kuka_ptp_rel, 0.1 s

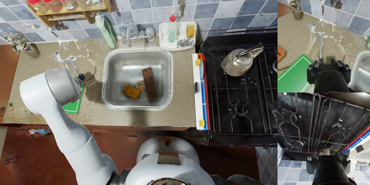R joints -158 40 114 128 -110 36 23, 325 -459 533, 68 17 -71, -25 97 0, 23. L joints 115 77 4 -108 166 -9 15, 504 525 462, 53 31 -79, 54 -84 4, 29. Camera 148 7 1363, 26 16 -95, 3 -99 -16

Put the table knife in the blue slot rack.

R: GRIP(23.9)
L: PTP_REL {A1 1.51, A2 1.51, A3 1.48, A4 0.25, A5 -1.16, A6 0.24, A7 2.05}
L: GRIP(27.9)
